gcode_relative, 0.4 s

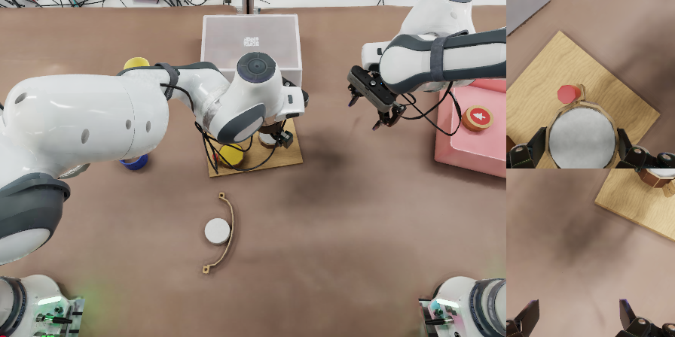R 472 -304 120, -13 16 -98, 78 62 0, 84. L 442 -60 65, 15 -12 -98, -65 -76 0, 73. Camera 19 -15 867, 37 1 -93, 0 -100 0

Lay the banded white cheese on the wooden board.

T1 G91 G1 X-0.3 Y0.0 Z0.6 A0.0 B0.0 C0.0 S84.6
T2 G91 G1 X52.6 Y4.1 Z-13.3 A0.3 B0.3 C-5.4 S73.0
